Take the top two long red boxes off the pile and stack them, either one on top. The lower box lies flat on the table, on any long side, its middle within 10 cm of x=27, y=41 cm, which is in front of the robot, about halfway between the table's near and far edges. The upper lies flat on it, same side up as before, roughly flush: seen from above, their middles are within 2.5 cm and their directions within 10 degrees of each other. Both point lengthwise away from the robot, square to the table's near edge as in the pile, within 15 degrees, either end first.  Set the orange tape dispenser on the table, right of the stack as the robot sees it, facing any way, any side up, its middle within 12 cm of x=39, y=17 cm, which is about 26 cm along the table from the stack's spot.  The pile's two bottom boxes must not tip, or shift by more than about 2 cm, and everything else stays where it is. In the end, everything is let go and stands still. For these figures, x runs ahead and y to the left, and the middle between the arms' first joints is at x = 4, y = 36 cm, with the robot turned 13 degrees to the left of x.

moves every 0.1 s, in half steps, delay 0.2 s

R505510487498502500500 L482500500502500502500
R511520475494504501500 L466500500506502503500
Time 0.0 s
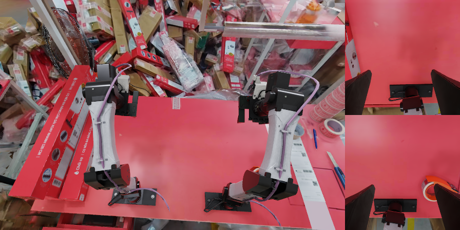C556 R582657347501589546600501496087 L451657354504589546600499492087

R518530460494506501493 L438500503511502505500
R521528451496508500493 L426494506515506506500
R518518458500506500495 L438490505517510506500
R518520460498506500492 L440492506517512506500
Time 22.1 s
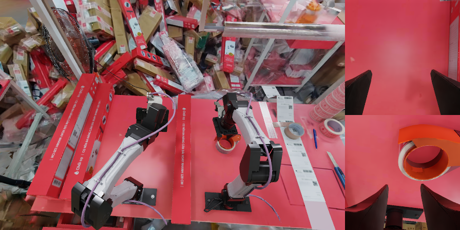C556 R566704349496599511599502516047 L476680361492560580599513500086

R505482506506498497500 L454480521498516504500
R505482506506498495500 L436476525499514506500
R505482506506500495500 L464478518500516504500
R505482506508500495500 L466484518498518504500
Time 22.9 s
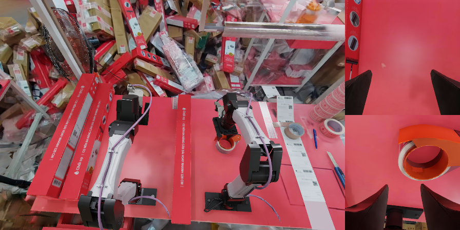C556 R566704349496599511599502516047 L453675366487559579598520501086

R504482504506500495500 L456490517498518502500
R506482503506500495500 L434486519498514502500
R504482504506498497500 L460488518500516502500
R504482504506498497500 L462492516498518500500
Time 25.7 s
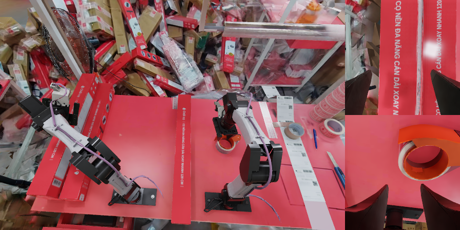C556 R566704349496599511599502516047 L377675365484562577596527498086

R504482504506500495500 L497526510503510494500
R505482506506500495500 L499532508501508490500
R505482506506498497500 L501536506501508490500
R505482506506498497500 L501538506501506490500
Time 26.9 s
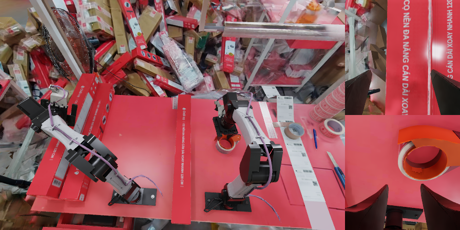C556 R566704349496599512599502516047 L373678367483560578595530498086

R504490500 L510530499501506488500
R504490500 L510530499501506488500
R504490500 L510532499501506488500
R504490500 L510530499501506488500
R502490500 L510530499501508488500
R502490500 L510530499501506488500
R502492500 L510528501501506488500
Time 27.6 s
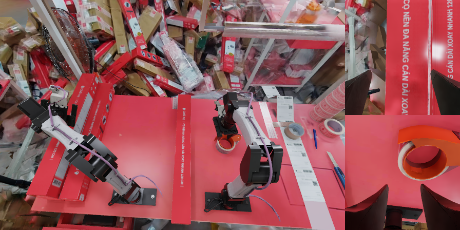C556 R566703349496599513599502516047 L373678367483560578595530498086

R502494502 L510528501501508488500
R502496502 L510528501501508488500
R502494502 L510528501501508488500
R502496502 L510528501501508488500
R502496502 L510528501501508488500
R502494502 L510526501499506488500
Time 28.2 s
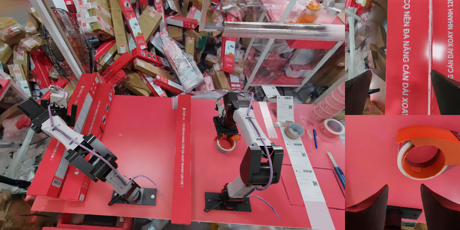C556 R567703349497599513599501517047 L372679367484560578596529497086

R502496500 L510518501499504492500
R502496502 L508508501
R502496502 L506504501
R502496500 L506504501
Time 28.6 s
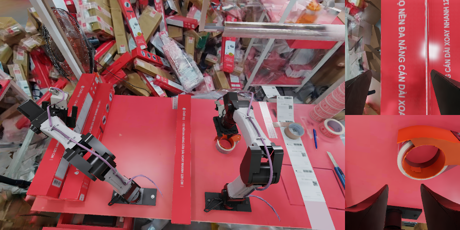C556 R567703349497599513599501517047 L373681367487561578597525496086

R502494500 L506504499
R502496500 L506504499
R502494502 L506520499502504498500
R502496502 L508536499502504496500
R502496502 L506546499
R502496502 L506544501
R502496500 L498540500
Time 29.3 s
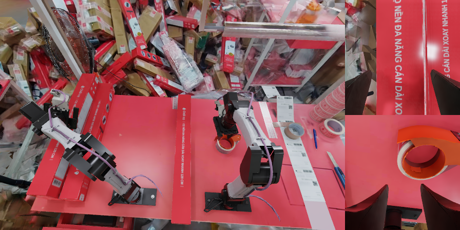C556 R567703349497599513599501517047 L374686366489561578597524495086

R502496500 L490536497498502496500
R500496502 L478516502500502498500
R500496502 L470504505502500498500
R500496502 L474516505500496484500
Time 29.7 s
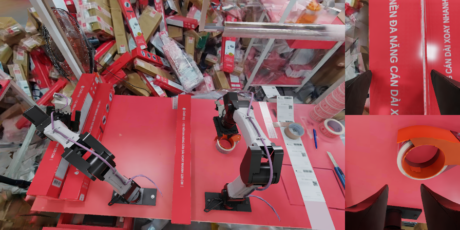C556 R567703349497599513599501517047 L373690367490560579597524493086

R500496502 L484524502499496472500
R500496502 L488516505501496468500
R500496502 L491508509504496465500
L495500511507498473500
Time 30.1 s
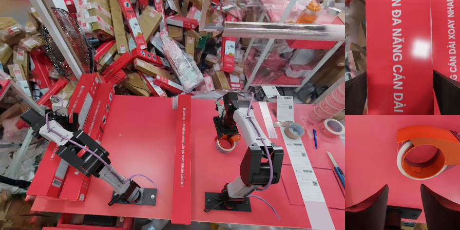C556 R567703349497599513599501517047 L371696366496564577599513494086

L497496510508498481500
L497488510507498491478
L497482512506498495478
L493482511504498498486
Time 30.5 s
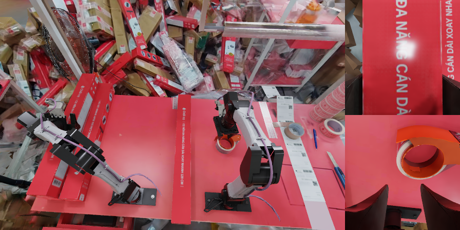C556 R567702349497599514599500517047 L371700366505564577600499495083

L493482511504498500486
L493482511504498500486
L496432517513502505490
L498384522521504508490
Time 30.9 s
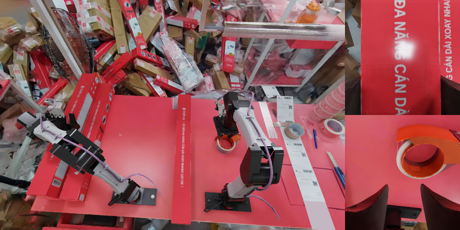C556 R567702349497599513599500517047 L371700366505564577600498495079

L521346530521504512490
L516356533522504516490
L538336534522504518490
L535350530522504518490
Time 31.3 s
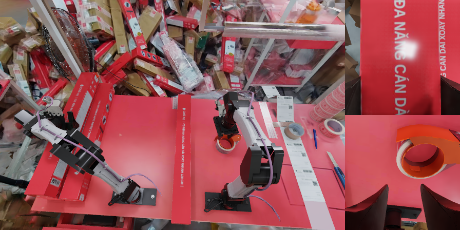C556 R567702349497599513599500517047 L372696365507564576600496495079

L527362529522504520490
L543384530522504518490
L568408531520504514490
L592424534517504510490
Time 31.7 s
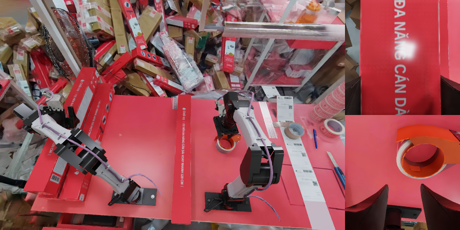C556 R567702349497599513599500517047 L375688367506564577600497495079

L588432529515504506490
L584434529515502504490
L580434532515500506490
L586432535515498506490
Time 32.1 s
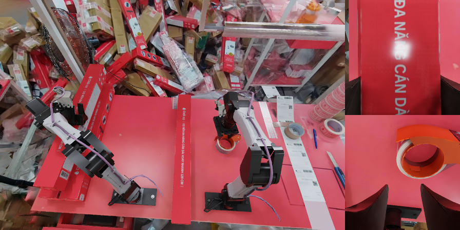C556 R567702349497599513599500517047 L388687372507563577600498492079

L574430532515498506490
L572428537517498506490
L571430541517496506490
L579432546515496506490
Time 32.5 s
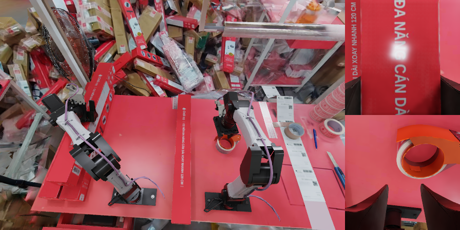C556 R567702349497599513599500517047 L399686376508563577600498492079

L566432535515496506490
L561434542517496504490
L556436550517494506490
L559440558517492506490
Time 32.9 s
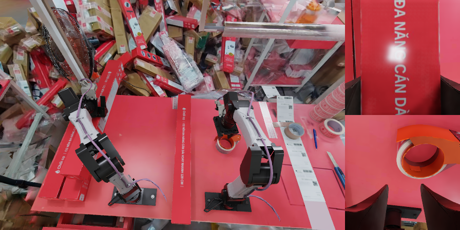C556 R567702349497599513599500517047 L409686382509564576600498491079

L553442547515496504490
L551436549516496502490
L548430557519494504490
L550420569521492506490
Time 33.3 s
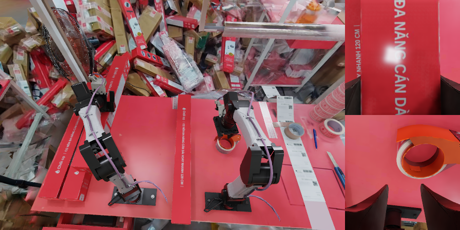C556 R567702349497599513599500517047 L420686389508564576600498490079

L543418566521494506490
L545416566523494504490
L549412567525492505490
L560410574525492505490
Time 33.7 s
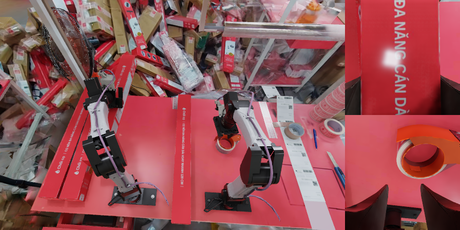C556 R567702349497599513599500517047 L428686396508565575600498490079

L551412563525492503490
L555414559525492503490
L558414556525490503490
L565412559526490503490
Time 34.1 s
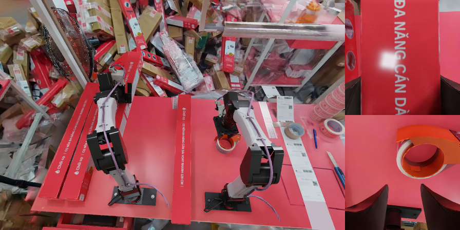C556 R567702349497599513599500517047 L439686402509565575599498490079

L556410554526492501490
L559410546526492499490
L563410544526490499490
L575410542526488499490
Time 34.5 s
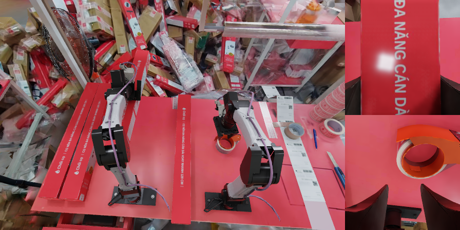C556 R567702349497599513599500517047 L450686407509565575599499489079

L563410540526490499490
L564410533528490499490
L567410529528488499490
L575410526528486497490
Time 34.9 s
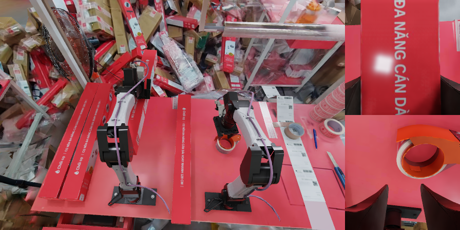C556 R567702349497599513599500517047 L462686409509566575599499489079

L561412524526488497490
L560416512526488495490
L558418498524486497490
L563422485524484497490
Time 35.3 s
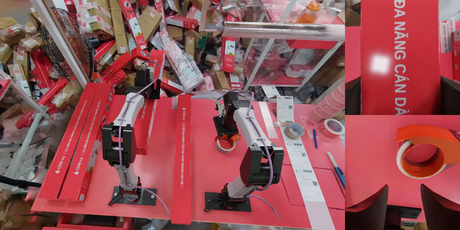C556 R567702349497599513599500517047 L473686408509566575599499489079

L553422486524486495490
L549426471521488494490
L546420461523486493490
L549416450524484495490
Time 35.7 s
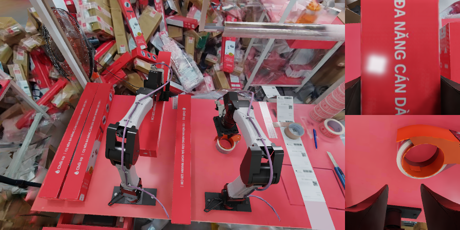C556 R567702349497599513599500517047 L484688405508566574599500489079

L540408462525486493490
L536410456525486493490
L531414448525486493490
L527420437525482493490
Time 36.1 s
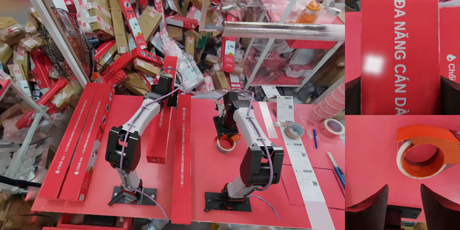C556 R567702349497599513599500517047 L494688397508567574599500489079

L521420453525484491490
L519420450525486491490
L514424444523484491490
L513428430523482493490
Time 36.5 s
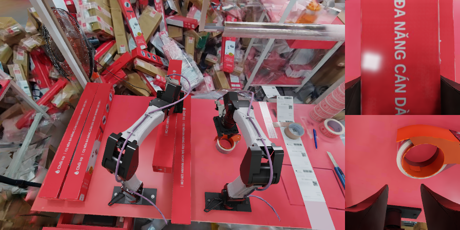C556 R567702349497599513599500517047 L500688387508567574599501489079

L513426450523484491490
L511426453525484489490
L508430447525482489490
L509436431523482491490
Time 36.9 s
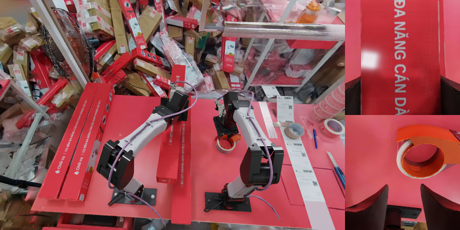C556 R567702349497599513599500517047 L505687376507567574599501489079

L507434451523484489490
L507434455525482487490
L507436451525480489490
L509440435523480491490
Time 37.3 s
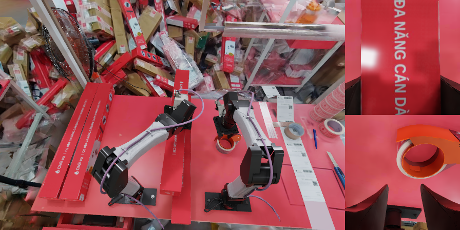C556 R567702349497599513599500517047 L509687364507567574599501489079

L507440457525482487490
L505442467525482485490
L499446470525480487490
L497448468525480489490
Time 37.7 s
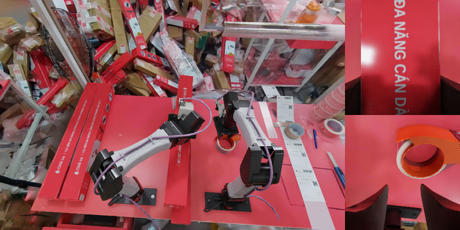C556 R567702349497599513599500517047 L514687353507567574599502488079

L501448474525482487490
L498448484525482485490
L492444499527482485490
L489450507527482487490
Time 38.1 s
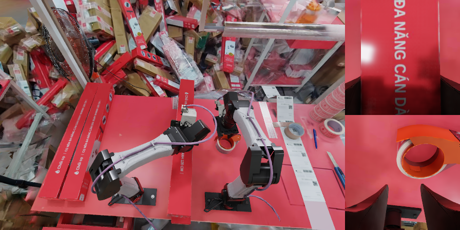C556 R567702349497599513599500517047 L516688345505567574599503490079

L487456511525484489490
L489460511525486489490
L493462511525488489490
L495460511525488487490
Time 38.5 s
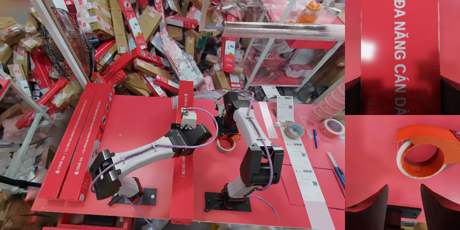C556 R567702349497599513599500517047 L516690343504567574600503492079

L495458513525488487490
L494454515525486487490
L494448517525486487490
L494444517525488487490
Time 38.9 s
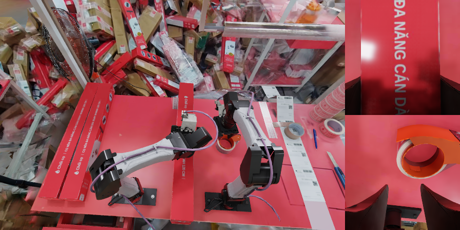C556 R567702349497599513599500517047 L516692342505567574600503492079

L492444517525488489490
L492446517523488489490
L492444517523488489490
L492444519523488489490
L492444519525488489490
L492444519523488489490
L492454519525488489490
L490464521527488489490
L488474521529486489490
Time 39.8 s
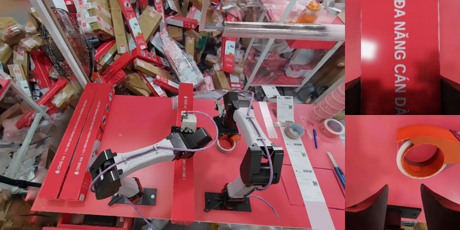C556 R567702349497599513599500517047 L516692342505566575600502492079

L486478520529486491490
L488476519529486491490
L490476521527484491490
L489486513520488496490
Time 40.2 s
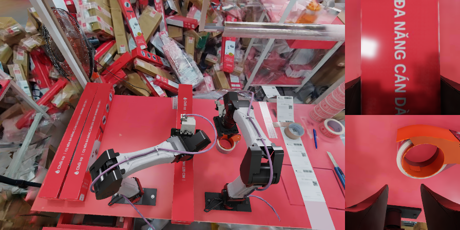C556 R567702349497599513599500517047 L516698343504565576600501493079

L490496505512492499490
L490490505512494499490
L492488505512494499490
L492488505512494499514
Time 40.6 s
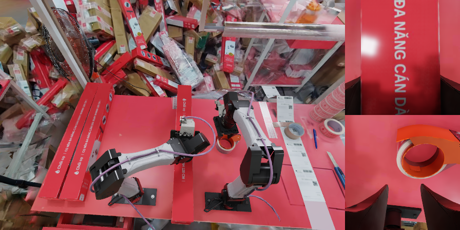C556 R567702349497599513599500517047 L516700343504564577600501494079

L492486505512494499509
L492486505512494501507
L492486505510494499500
L492488503510494499500
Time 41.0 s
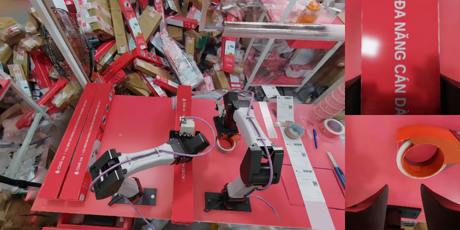C556 R567702349497599513599500517047 L515700343504563578600501494086

L492488503510494499500
L499458506512494495500
L503426508513494491500
L503392508513494491500
L507364509515494488500
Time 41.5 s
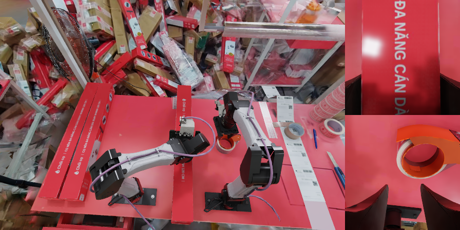C556 R567702349497599513599500517047 L515700343502564577600503494086

L507362511515494488500
L507372511515494490500
L505408508507498493500
L506438503502500498500
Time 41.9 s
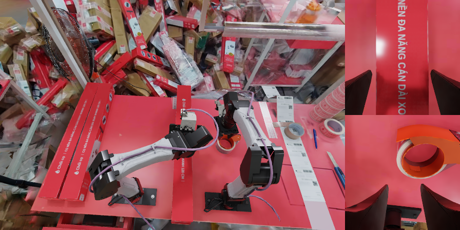C556 R567702349497599513599500517047 L515683343503564577600502494086

L504466502
L506478501
L504480504
L502478504506498495500
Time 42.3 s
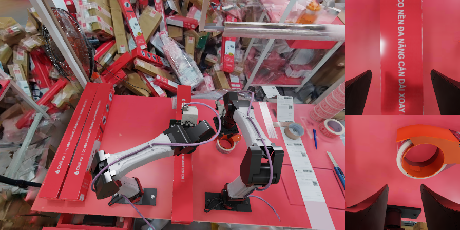C556 R567702349497599513599500517047 L516678342503565576600503494086

L503476506506498495500
L503476506506498497500
L503476506508498497500
L503476506508498497500
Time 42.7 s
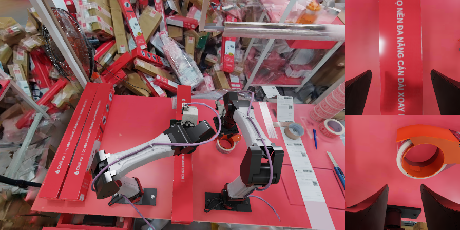C556 R567702349497599513599500517047 L516678342504565576600502493086

L501478506508498497500
L501478506508498497500
L501478506508498497500
L501478506508498497500
L501478506508498497500
L501478506508498497500
L501480506506498497500
L499484506506498497500
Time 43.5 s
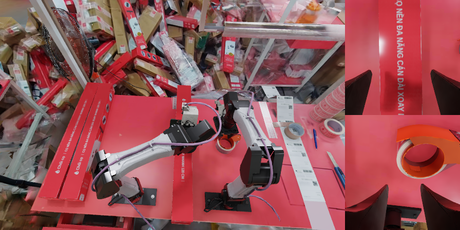C556 R567702349497599513599500517047 L516677342504565576600502493086

L498490504
L496494502
L498494500
L498494500
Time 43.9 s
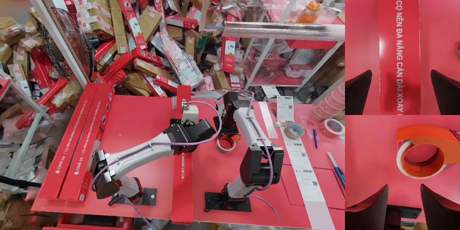C556 R567702349497599513599500517047 L516676343504564577600501494086

L498494500
L498496502
L496496502
L498496502
